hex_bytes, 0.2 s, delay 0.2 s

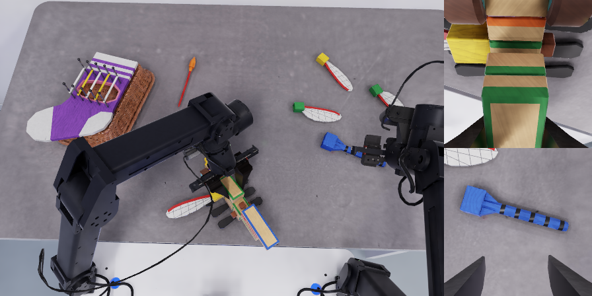R 343 653 271, 8 88 46, 99 -1 -15, 45. L 28 741 208, 27 86 -44, 84 0 53, 31. Camera 824, 0 92 39, 100 0 0

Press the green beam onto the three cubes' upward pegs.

8008008008008008007A58387F983780C8197F4D1A
